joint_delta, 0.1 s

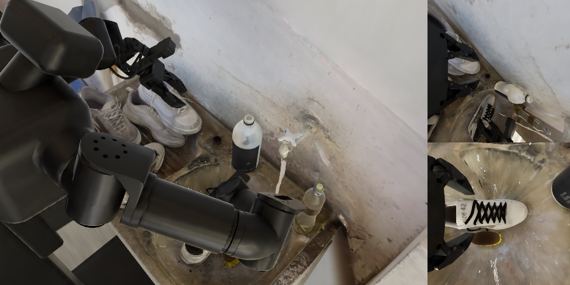R joints -65 -52 117 -100 -121 22 -33, 264 -202 -32, -2 13 -99, 15 -98 -14, 103. L joints -11 29 -19 -135 2 84 -35, 431 118 190, 44 -43 -79, -71 -71 0, 55. Camera -73 -573 1137, 39 42 -82, 73 -68 0

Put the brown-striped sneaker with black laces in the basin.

R467456491443482522471499 L500500500500500500500501
